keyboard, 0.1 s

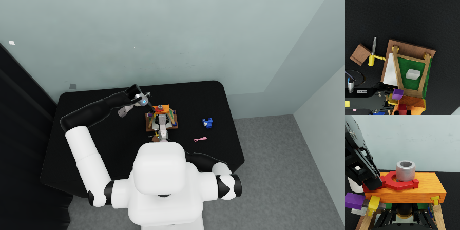R -76 1127 658, -10 18 98, 99 -2 11, 28. L -120 1059 647, 33 93 15, -42 0 91, 13. Camera 1238, 0 87 50, 100 0 0

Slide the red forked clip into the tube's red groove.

R> x28 L> d2 w2 x13
